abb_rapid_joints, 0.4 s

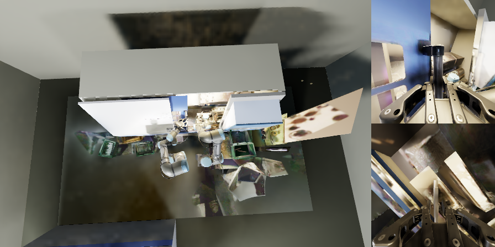R joints -76 -128 -115 -28 90 -43, 548 -225 116, 0 0 -100, 83 -55 0, 34. L joints -71 -81 -145 17 37 11, 487 22 553, 76 -59 -27, -55 -80 22, 28. Camera 162 34 2226, 16 0 -99, 2 -100 0
T_ROB_R: MoveAbsJ [-76.0,-128.5,-115.3,-27.8,89.5,-42.9], vmax, fine, tool0;
T_ROB_R: g_MoveTo 33.6;
T_ROB_L: MoveAbsJ [-70.6,-81.3,-145.0,16.6,36.9,11.0], vmax, fine, tool0;
T_ROB_L: g_MoveTo 27.6;

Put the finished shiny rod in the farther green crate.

T_ROB_R: MoveAbsJ [-76.1,-129.0,-115.3,-27.3,89.5,-42.9], vmax, fine, tool0;
T_ROB_R: g_MoveTo 0.0;
T_ROB_L: g_MoveTo 27.3;
